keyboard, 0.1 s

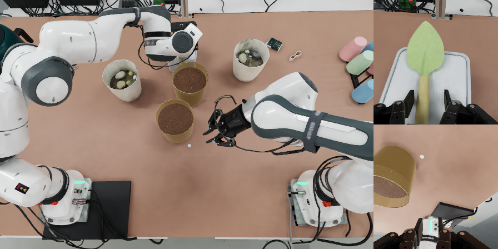R 52 749 235, -65 74 -17, 34 8 -94, 27. L -47 874 716, -3 81 58, 100 0 6, 50. Camera 1016, -3 94 35, 100 3 0

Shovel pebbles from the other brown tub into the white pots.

R> x1 L> r2 x1
